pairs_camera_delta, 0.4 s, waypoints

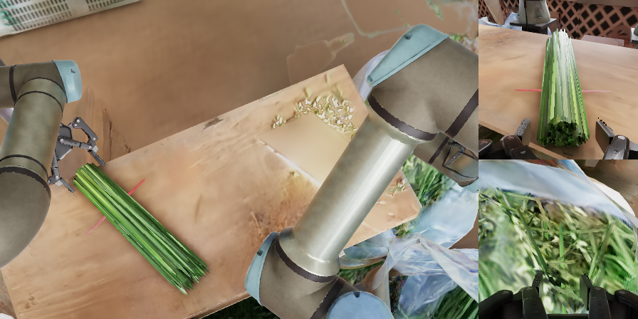R 392 -52 1649, 0 32 95, -46 -84 29, 45. L -308 34 1400, 61 72 32, -68 69 -24, 75. Camera 1353, 0 -32 -95

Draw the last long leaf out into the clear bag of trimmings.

R: position x=+5 y=-15 z=-23 rotation rx=+0.1 ry=+0.1 rz=+0.0 grip=-1 | L: position x=+0 y=+0 z=-1 grip=+1
